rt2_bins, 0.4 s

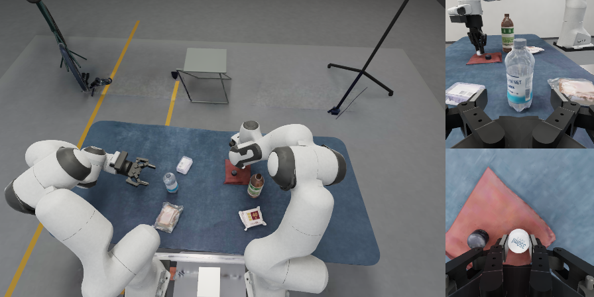R 540 -169 36, -3 1 -100, 63 -77 -2, 28. L 424 295 106, -18 -95 -26, -98 18 0, 85. Camera -115 -35 1162, 56 -2 -83, 1 -100 3

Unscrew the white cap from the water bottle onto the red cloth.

0 128 128 127 128 128 128 242 128 128 128 128 128 128 1
